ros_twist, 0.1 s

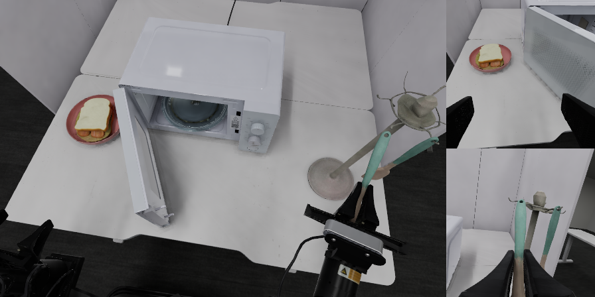R 259 -361 346, 96 -27 10, -28 -94 18, 11. L 110 289 267, 88 -6 -47, -5 -100 3, 100. Camera 98 -129 783, 42 7 -90, 16 -99 0

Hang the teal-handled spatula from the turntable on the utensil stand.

right_twist: {linear: {x: -0.003, y: -0.011, z: 0.001}, angular: {x: 0.00, y: 0.00, z: 0.00}}
right_gripper: {position: 0.000}
left_twist: {linear: {x: 0.000, y: 0.000, z: 0.000}, angular: {x: 0.00, y: 0.00, z: 0.00}}
left_gripper: {position: 0.100}
